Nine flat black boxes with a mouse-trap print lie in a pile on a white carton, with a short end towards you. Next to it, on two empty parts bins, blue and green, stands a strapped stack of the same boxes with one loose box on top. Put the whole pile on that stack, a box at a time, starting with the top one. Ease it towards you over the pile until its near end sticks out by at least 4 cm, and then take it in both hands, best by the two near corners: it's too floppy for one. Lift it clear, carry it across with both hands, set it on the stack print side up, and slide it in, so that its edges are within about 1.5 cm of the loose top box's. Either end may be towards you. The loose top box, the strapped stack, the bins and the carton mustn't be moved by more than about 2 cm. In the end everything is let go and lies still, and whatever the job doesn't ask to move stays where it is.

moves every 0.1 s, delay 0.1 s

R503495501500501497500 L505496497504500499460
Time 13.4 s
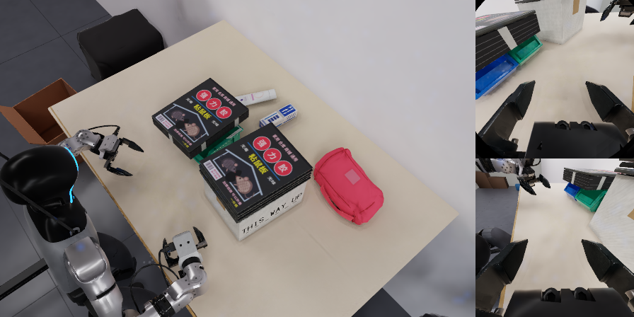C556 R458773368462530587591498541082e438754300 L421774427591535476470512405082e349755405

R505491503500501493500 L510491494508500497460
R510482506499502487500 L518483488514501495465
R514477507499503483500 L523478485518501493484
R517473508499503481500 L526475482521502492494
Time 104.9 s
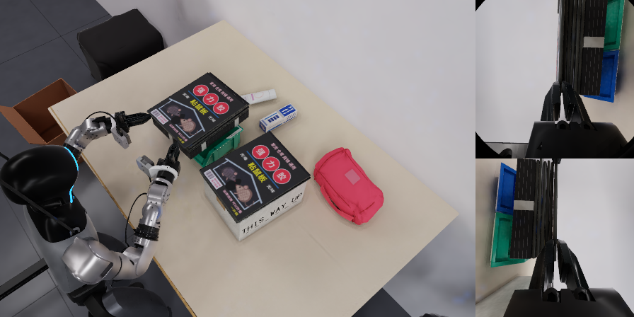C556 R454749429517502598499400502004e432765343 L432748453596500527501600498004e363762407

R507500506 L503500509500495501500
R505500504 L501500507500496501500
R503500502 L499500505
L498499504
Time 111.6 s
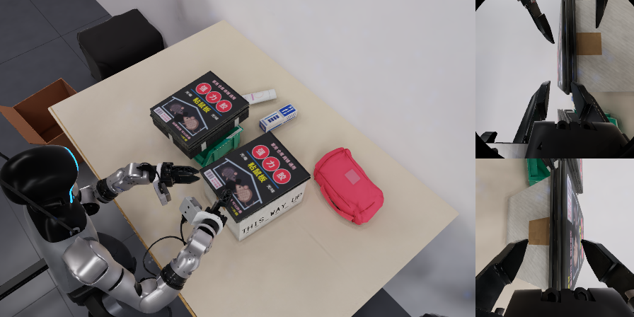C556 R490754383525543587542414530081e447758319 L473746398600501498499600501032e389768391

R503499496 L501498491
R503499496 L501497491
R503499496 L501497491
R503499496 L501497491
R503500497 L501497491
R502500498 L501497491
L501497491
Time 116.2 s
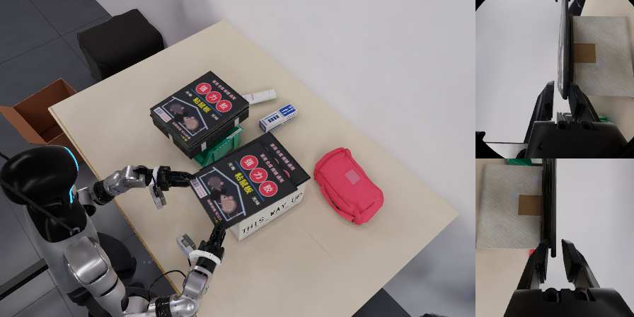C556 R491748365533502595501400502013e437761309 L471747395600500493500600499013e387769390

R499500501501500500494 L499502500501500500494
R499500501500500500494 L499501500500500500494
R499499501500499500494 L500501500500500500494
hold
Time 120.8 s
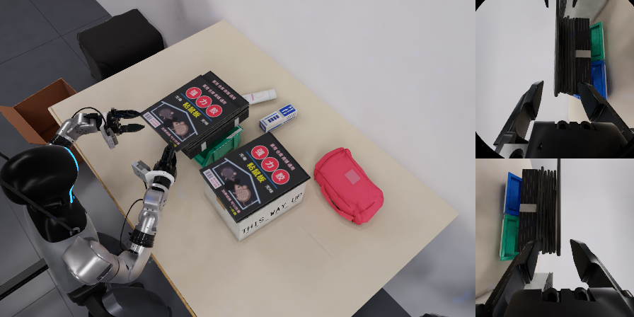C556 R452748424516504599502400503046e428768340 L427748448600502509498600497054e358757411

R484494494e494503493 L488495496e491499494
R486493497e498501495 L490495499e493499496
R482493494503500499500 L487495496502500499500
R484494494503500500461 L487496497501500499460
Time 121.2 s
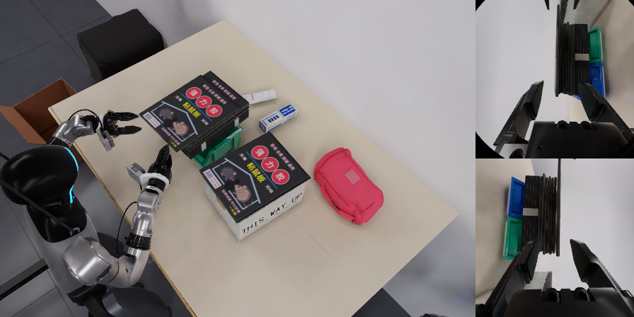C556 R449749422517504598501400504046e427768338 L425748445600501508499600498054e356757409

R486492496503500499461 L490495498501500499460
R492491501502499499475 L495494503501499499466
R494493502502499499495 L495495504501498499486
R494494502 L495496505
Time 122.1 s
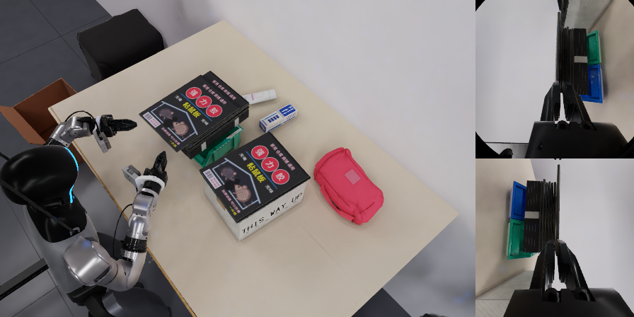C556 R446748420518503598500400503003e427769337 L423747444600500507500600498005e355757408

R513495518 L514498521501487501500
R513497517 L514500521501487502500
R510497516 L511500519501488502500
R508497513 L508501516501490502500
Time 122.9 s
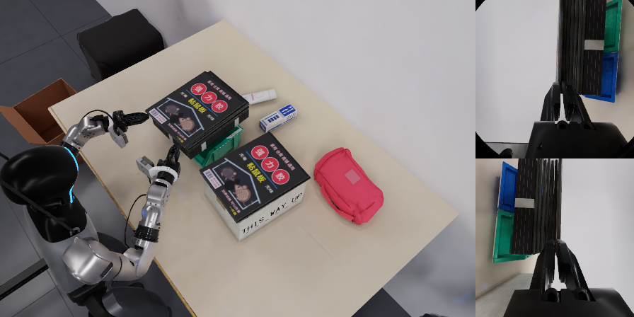C556 R455749428518503598500400504003e433765343 L432747452597500525501600498005e363761408

R501494509 L503499510501494501500
R501494508 L503499511501495501500
R500494508 L502499510500495501500
R498494506 L500499508500496501500
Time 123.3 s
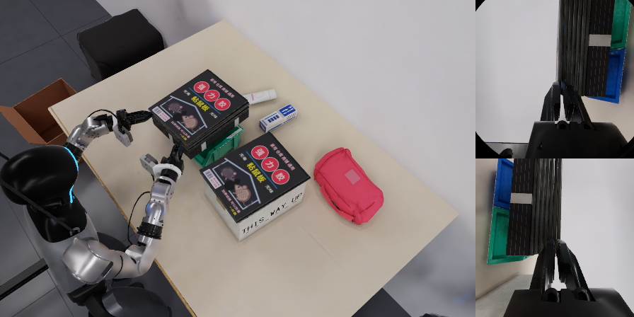C556 R457749430518503598500400504003e434764344 L434747454596500529501600499005e365762408

R496494504 L497500507500497501500
R494494503 L496499505
R494494503 L497499504
R494494503 L497499505
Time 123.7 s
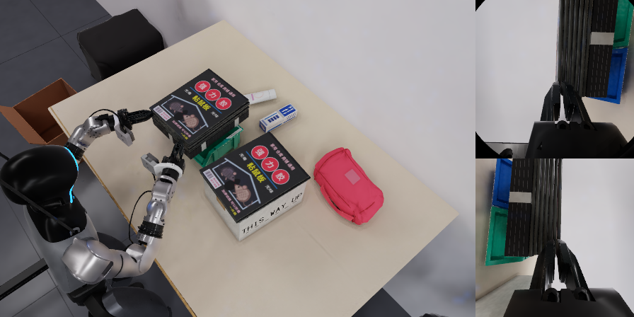C556 R458749430518503598500400503003e435764345 L434747454595500530500600498005e366762408

R494494503 L496499505
R494494503 L496499505
R495495502 L496498505
R496496502 L496498505
R498496501 L496498505
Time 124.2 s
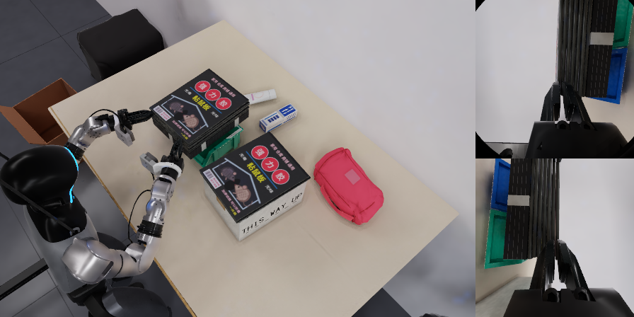C556 R457748431517502598501400502003e434764345 L434747454595500530500600498005e366762408

R498497501 L496498505
R498497501 L496498505
R499497501 L496498505
R498497501 L497499504
R498498501 L498500503
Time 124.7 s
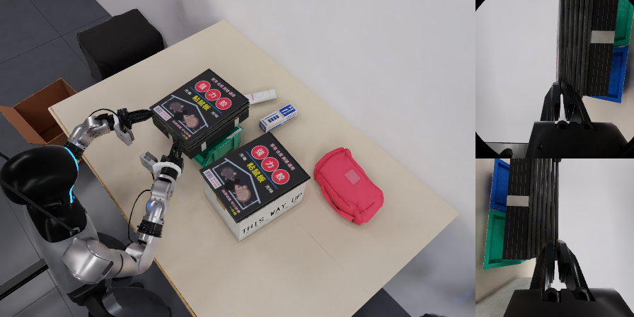C556 R457748431517502598501400502003e434764345 L434747455595500530500600499005e365762409

R498498500 L498500502
R498498500 L499500502
R498498500 L499500502
R498499501
R499499501
R499499500
hold
R492498493 L492499493
R486497485500501500500 L486497485
R490498475498502502540 L492495471500502499528
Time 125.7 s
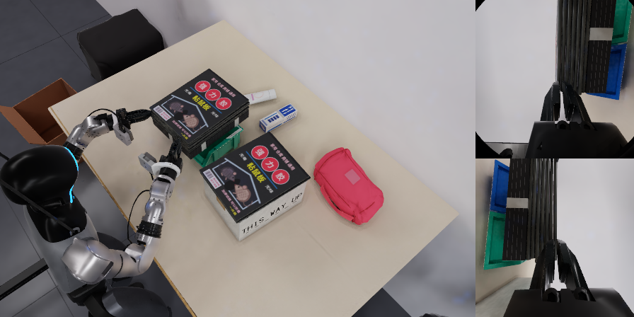C556 R455747430517502599501400502003e434764344 L432747454595502532499600498005e365762408

R499499470496503504540 L503494462501505498528
R503499473496502504540 L508496465501506498517
R509501473496503506540 L513499464501507500500
R511503471496503507533 L516501463500507501500
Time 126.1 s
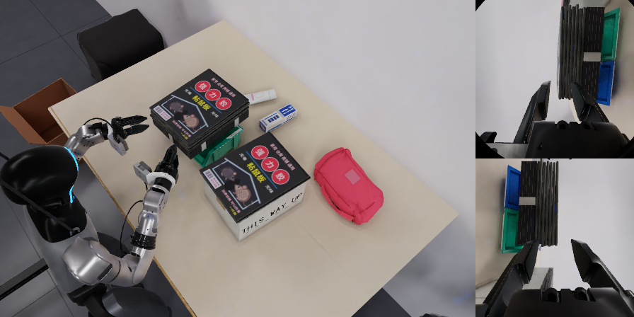C556 R455748420520507598504400506057e431767338 L432746444596500528501600499032e363765401

R514504468495504508517 L519502458500507501500
R510502477496502506500 L513502469500505501500
R512502478496502506500 L515502470500505501500
R515505476495503506500 L519503467500506501500
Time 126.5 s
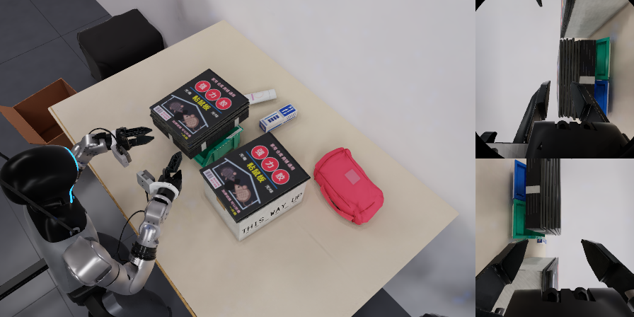C556 R459748411522513597512401511081e431768332 L437746433598500522500600499032e365767396

R519506471494504507500 L524503461500508500500
R513504479496503506500 L518501470500506500500
R515504479496503506500 L519501470500506500500
R518506476495503507500 L522501467500507500500
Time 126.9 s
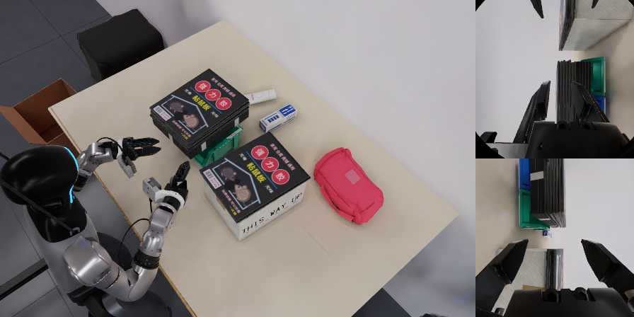C556 R464749404525520595518403516081e433768328 L443746423599501516500600499032e369769392

R522507471494504508500 L527500461500508500500
R516505479496503506500 L519500470501507500500
R517504480496503506500 L520500470501507500500
R519506477495503507500 L523500467501507500500
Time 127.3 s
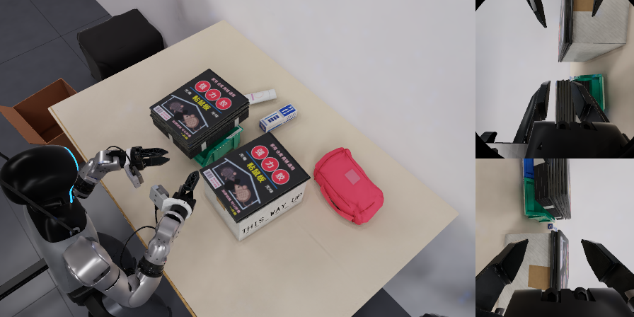C556 R470750396526526593525405520081e435766324 L450747414599501510499600499032e374770389

R524507472493504508500 L528500460499508499500
R518506479495503506500 L520502470499506500500
R510504488497502504500e505496492 L511501481500505500500e502500502
R515505490498502504500 L516500483500505500500e507499505
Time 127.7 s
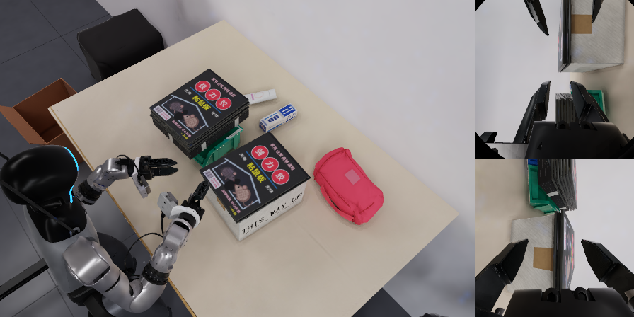C556 R476752389527533590532408524081e438765320 L457747406600501505499600499032e379771386

R514505492498502504500e507495495 L514498484500504499500e506499506
R519505490497503504500 L520498481498505499500
R519504490497503504500 L520500481499505499500
R521505488496503504500 L522499480499505499500
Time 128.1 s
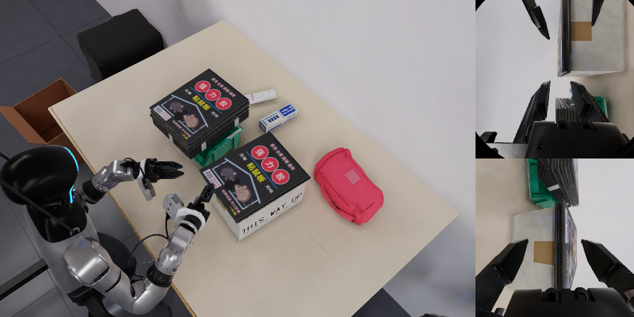C556 R480753387527536589536410526081e440763319 L462747403600501501499600500032e381770388

R518505489497502504500 L518501482500505500500
R516504491497502503500 L515500485500504500500
R511503494498502502500e505496498 L510499488499503499500e506499501
R510503495 L509498489499503499500
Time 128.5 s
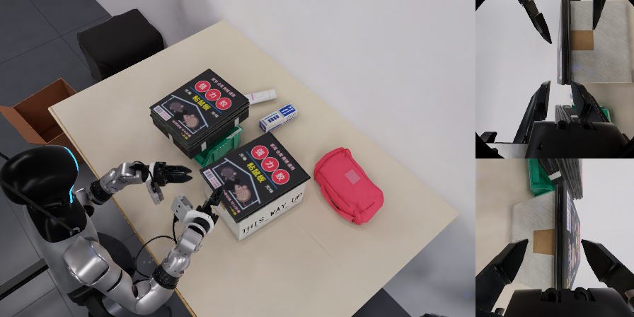C556 R485754385527540588539412528081e443761318 L468748399600502498498600500032e385770389

R509502495499501502500 L509497489500503499500
R511501495 L510497489500504499500
R511501495499502502500 L509498489499503499500
R512502494498502501500 L509498489499503499500
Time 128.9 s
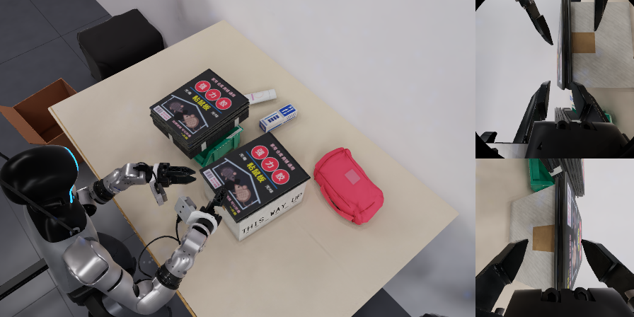C556 R487755385527541587541413529081e444760318 L471748399600502497498600500032e387769390

R509501495e503497499 L507497490500503498500e505499501
R509501495 L507497490500503498500
R506500496 L504497490500503499500
R505500496 L503496491
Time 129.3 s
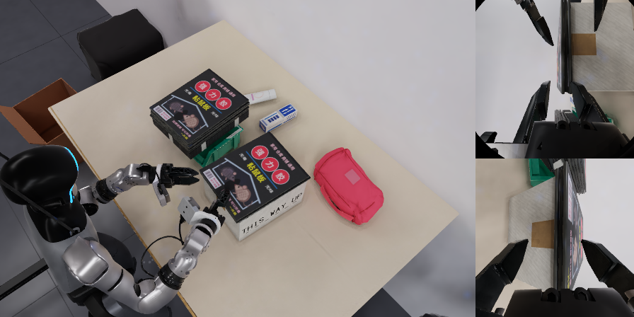C556 R489755384527543586541414530081e445759319 L473748398600502496498600500032e388769391

R504499496 L502496491
R504498496 L502496491
R504499496 L502496491
R503499497 L502496491
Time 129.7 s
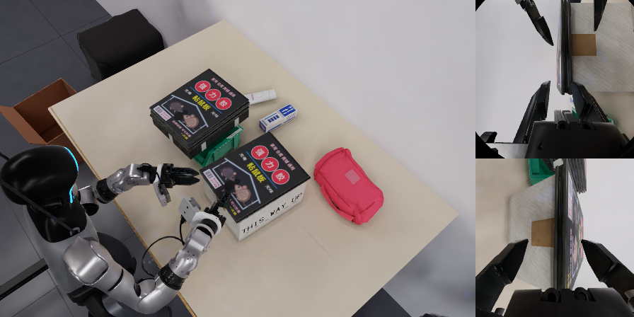C556 R489755384527543586541414530081e446759319 L473748398600502496498600500032e389769391

R503499497 L501496491
R502499497 L501496491
R502500498 L501496491
R502500498 L501496491
R502500498 L501496491
R502500498 L501496493
R502500498 L501497496
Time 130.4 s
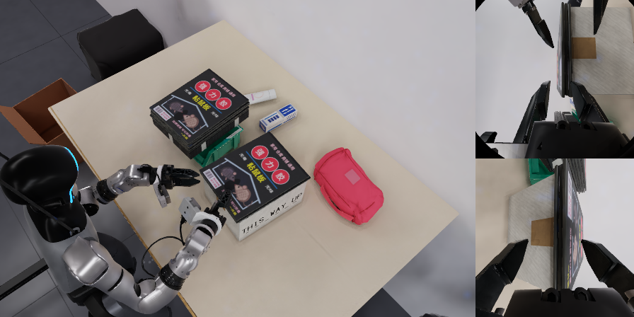C556 R489755384527543586541414529081e446759319 L473748397600502495498600500032e389769390

R502500498 L501498498
R502500498 L500498499
hold
hold
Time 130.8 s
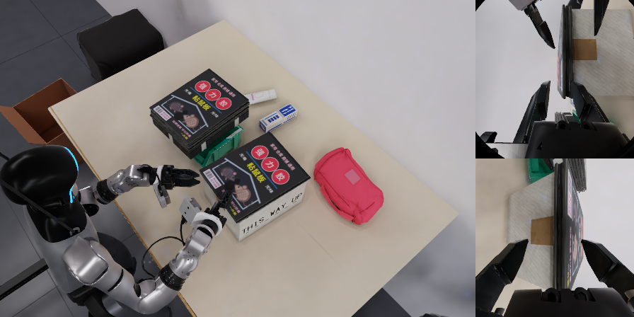C556 R490755383528543586542414529081e446759318 L473748396600501494499600500032e389769390

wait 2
R501505500 L502499500
R501510501 L504499501
R502514502 L506500502
R501517502 L506502503
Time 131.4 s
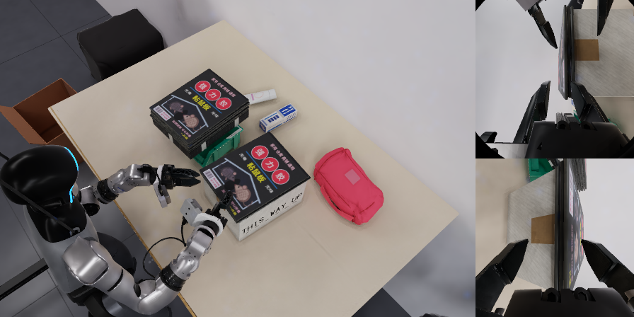C556 R490756383528542586542414529081e445759318 L474747396600501494499600500032e390768391

R494513497 L504502503
R486508492 L502501503
R475505485 L501501502
R470504481
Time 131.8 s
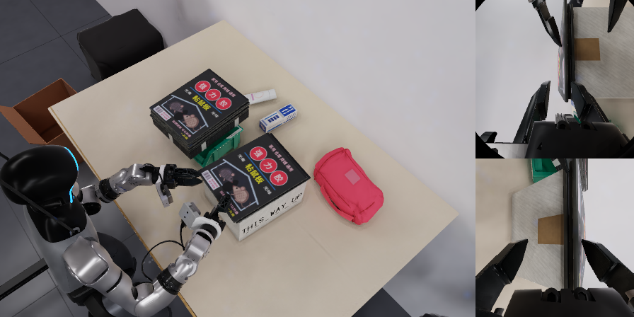C556 R488759382528541587540413527082e442761316 L475747397600501494499600500032e391768391

R471504482
R475503485
R487492489501500500500
R497481492503500497500
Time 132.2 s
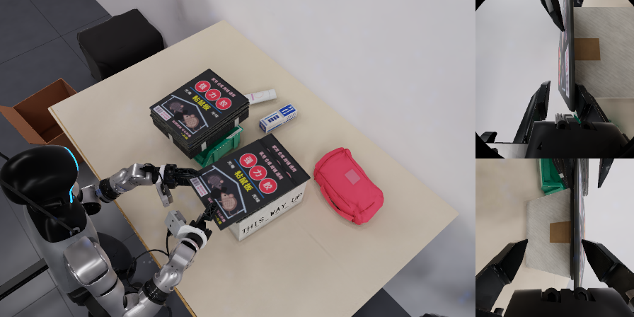C556 R481759377529541587540413528082e436763311 L475747397600501494499600500032e391768391

R505475492507499492500 L498501500
R509475491508499488500 L497501500
R512484489511498485460 L493502499
R514494487511498485460 L491502498500501499500
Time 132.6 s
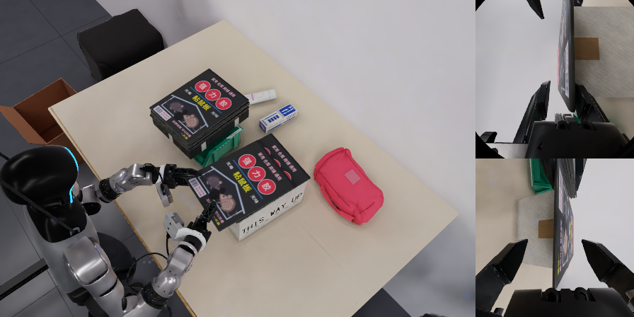C556 R482751373532531590530407522076e436762309 L475748397600501494499600500032e390768391

R510500490508498489464 L493502498
R508501492507499490484 L494501498
R508502492506500490494 L494501498
R508504492505500491500 L494502498500501500500
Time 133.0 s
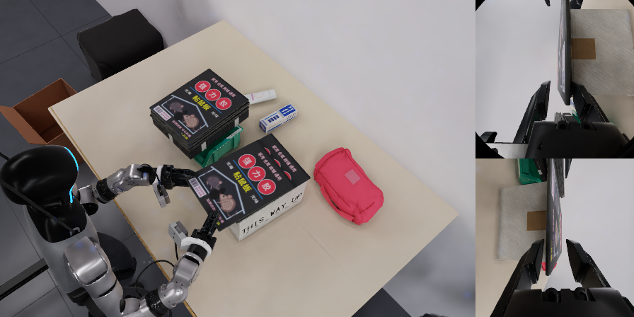C556 R486749370533516593516402511033e435762308 L472748397600501493499600500032e388769391

R506504493505499492500 L495501498
R504504495504499495500 L496501498
R504503495504499495500 L496501498
R505502495504500494500 L495501498
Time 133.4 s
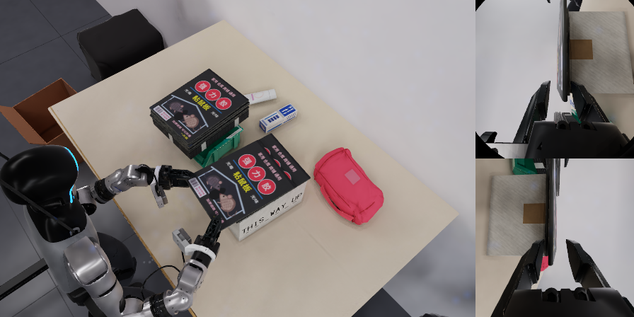C556 R488749368534507594507400505033e435762308 L471749396600501493499600500032e387769391

R505502495504500494500 L495501498500501500500
R503502497502500497467 L497501498500501500468
R501503498501500499467 L498501499500501500468
R500502499500500500481 L499501499499501500481
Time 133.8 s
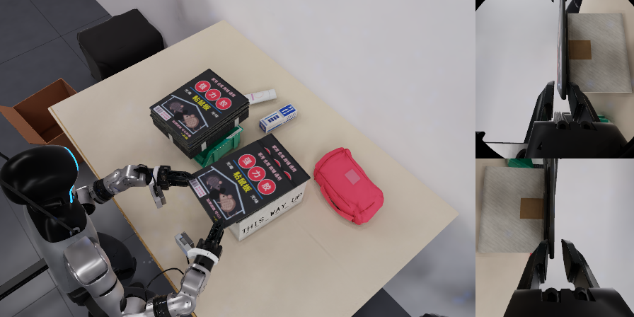C556 R490750367534502594501400501013e436762308 L470749396600501492499600500013e386769391

R500501500500500500494 L499501499500500500494
R500500500500500500494 L499501499500500500494
R500500500500500500494 L499501499500500500494
hold
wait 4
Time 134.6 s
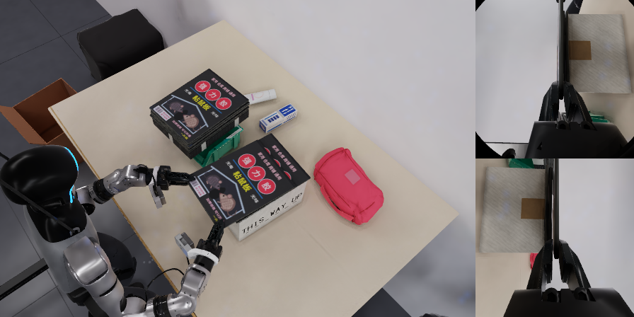C556 R490750367533502594501400501007e436762308 L470749396600500492500600499007e386769391

hold
R498490502 L498490502
R497481504 L497480504
R491475515500499500494 L490475514500499500494
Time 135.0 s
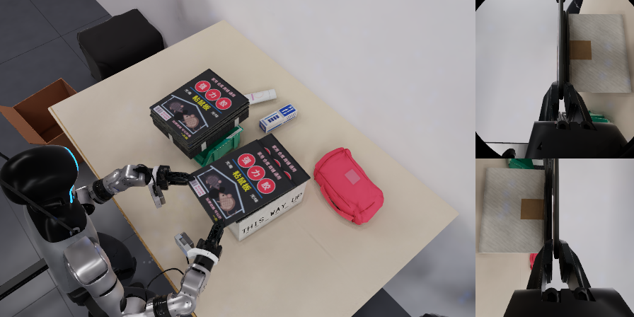C556 R489749367533502594501400501007e436762309 L470748396600500492500600499007e386769391

R486476525 L483477524
R488485522 L486484520
R486489524501498501494 L484489522500499500494
R484491528 L482491527500498501494
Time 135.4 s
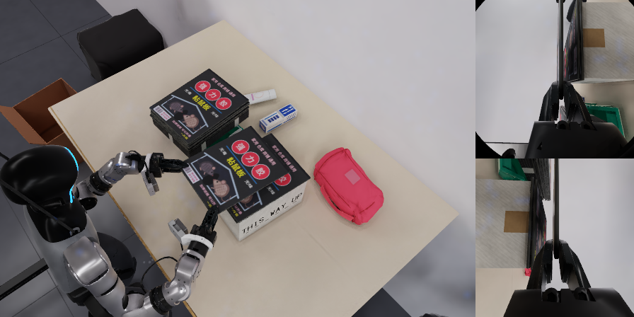C556 R485742374532502595500400502007e437762311 L465741403600500494500600499007e385768396

R480490535501497500494 L477489533500497500494
R479493536 L476492534
R478495538500497500494 L476495536499497500494
R478497538 L476497536
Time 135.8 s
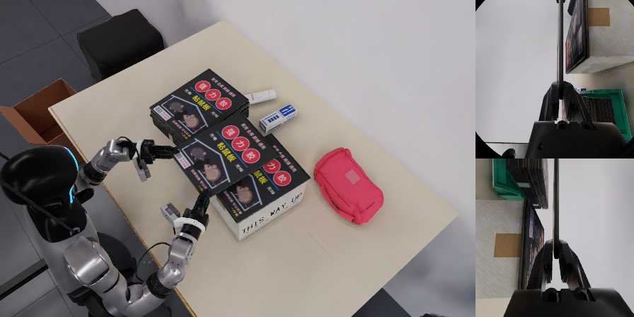C556 R479739385529501596501400501007e437765318 L458738413600500497500600500007e381767401

R479499538499497500494 L476499536499497500494
R478499538 L475499536499497500494
R478499538500497499494 L475499536499497500494
R477499538500497499494 L475499537500497499494
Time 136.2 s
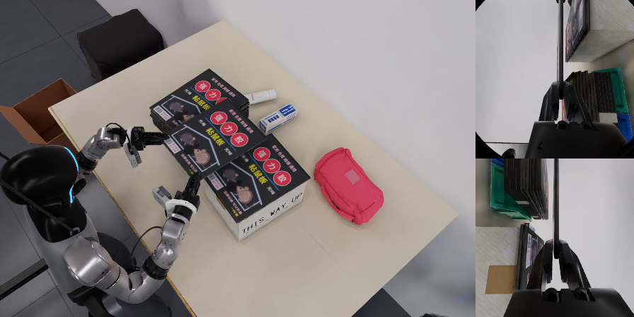C556 R472739398525502597502400502007e435767327 L450738425600501500499600499007e374764407

R476499539500497499494 L475499537
R476500539500497499494 L474500538500497500494
R476501540500497499494 L474500538500497500494
R476502540500496499494 L473501538500496500494
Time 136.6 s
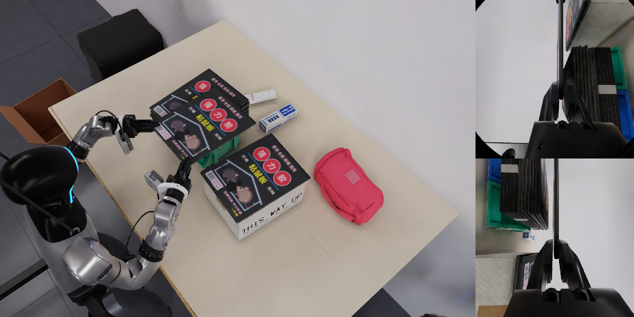C556 R465739410523502597501400502007e433767336 L442738437600501503499600499007e368760411

R475502540501496499494 L473501538500496499494
R475503539501496499494 L473502537500497499494
R475503538501497499494 L473503536500497499494
R481507526 L480508526
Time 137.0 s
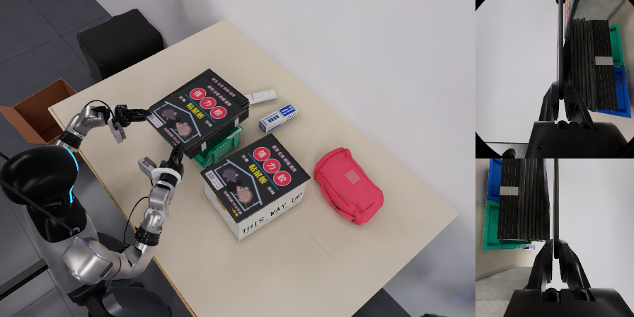C556 R458741423519503598502400502007e431766343 L434740449600502506499600498007e365756415

R487511515 L488512515
R493507506501499498540 L494508507501499499540
R495501504501499499540 L496501505501499499540
R493498504501498499530 L496496507500497499538
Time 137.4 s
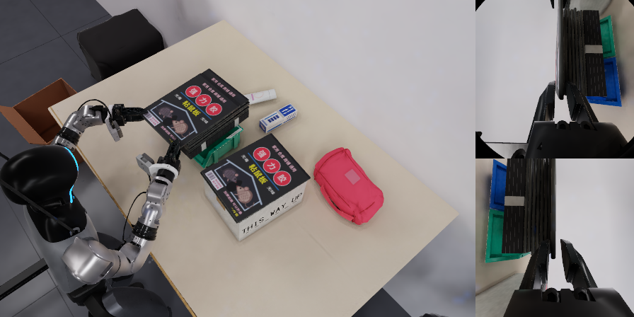C556 R456745427519502598501400502026e429766346 L431745452600502505498600498026e364755416

R493498504501498499509 L496495507500497499518
R493497503 L496494506501497499506
R493497503 L496494506
R493497503 L496494506
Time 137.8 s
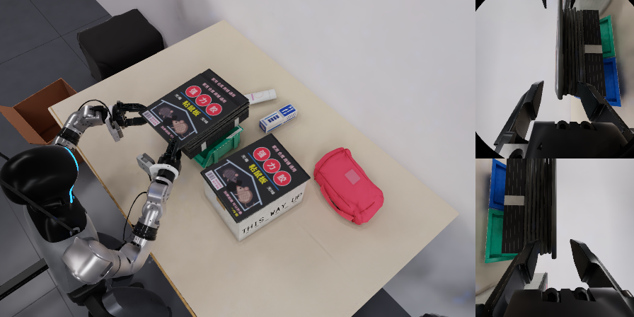C556 R456745427519502598501400501046e429766345 L431745452600501506499600498054e364755416

R493497503 L495496507
R493497503e504499499 L495495507e497496502
R483498496 L487496498
R483498496e498503493 L488497498e488501494
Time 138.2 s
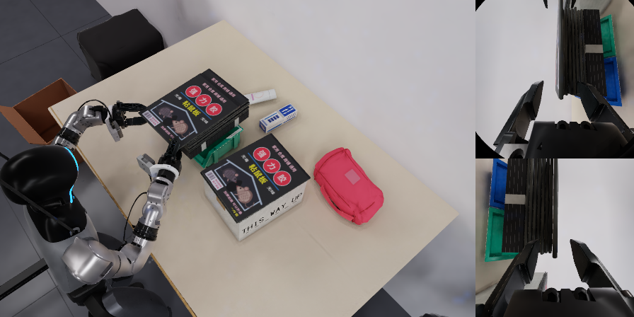C556 R456745427520502598500400502046e430766345 L431745452600502506498600498054e364755416

R474495491502497500500 L483493491
R481496495e496503493 L487491497501498497500e490501493
R476496489 L482492491500498497500
R481497494e495503493 L487492496501498498500e491501493
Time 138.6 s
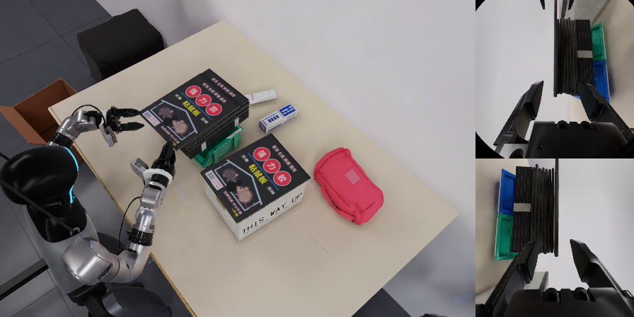C556 R451746424519502598500400502046e428767341 L427746448600502506498600498054e359756412

R477497489 L482493490
R482497494500499499461 L487492496501498498460
R488496496501499500461 L490493500501498498460
R492495501501499499475 L496492505501498498466
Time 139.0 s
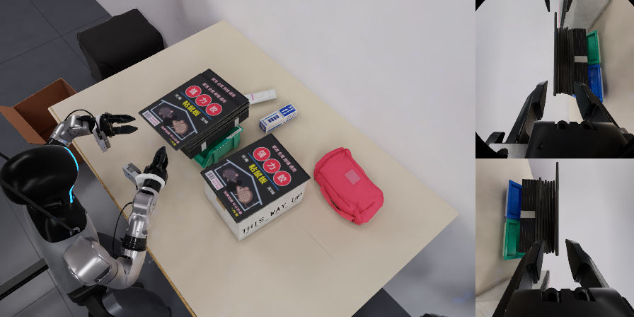C556 R447746420518502598501400502022e426769337 L423746444600502506498600498031e355757408

R494497501500499500495 L496494505500498499486
R494497501 L496495506
R494497501 L496494506
R494496502 L496495506
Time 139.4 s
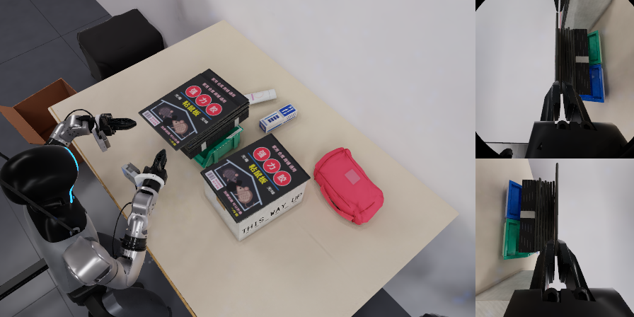C556 R446746420518502598501400502003e426769337 L423746443600501506499600498005e355757408

R493496502 L496495506
R501497507 L502495512501494499500
R508497513 L509495517501490499500
R513499518 L514497522501487500500
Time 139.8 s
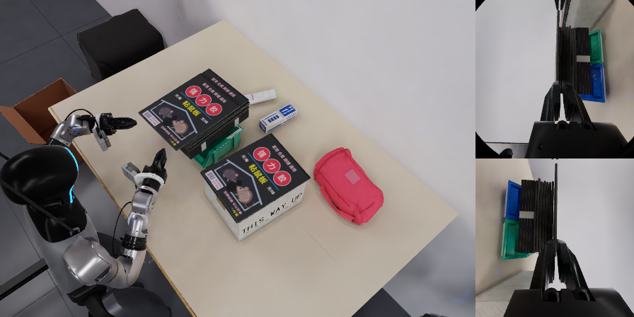C556 R447745421518502598499400502003e426768338 L424745445600500508500600498005e356758408

R515501517 L514499521500487501500
R513501515 L511499520500488501500
R510501512 L509499517500490501500
R505501508 L504499513501493501500
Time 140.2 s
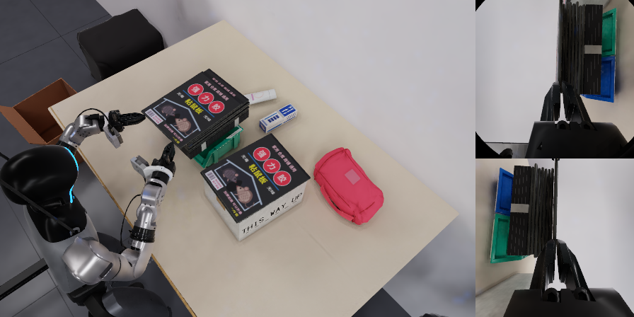C556 R452745426518502598499400502003e431766343 L430745450598500520500600498005e362761408

R504500507 L503499511501494501500
R503500507 L503498510501494500500
R504500508 L504496511500494500500
R504500508 L503497511500494500500
